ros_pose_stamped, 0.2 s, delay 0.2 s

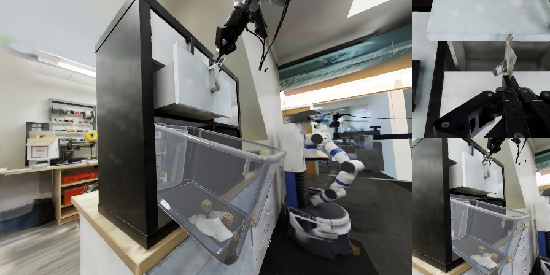R 688 -36 587, 69 1 -72, 1 100 2, 1. Camera 442 428 243, 57 -82 4, -82 -57 -6
pose: {position: {x: 0.6882, y: -0.0356, z: 0.5867}, orientation: {x: 0.009, y: 0.927, z: 0.007, w: 0.375}}
gripper: {position: 0.0011}

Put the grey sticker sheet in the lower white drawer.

pose: {position: {x: 0.7495, y: -0.0487, z: 0.5379}, orientation: {x: -0.010, y: 0.945, z: -0.033, w: 0.326}}
gripper: {position: 0.0000}
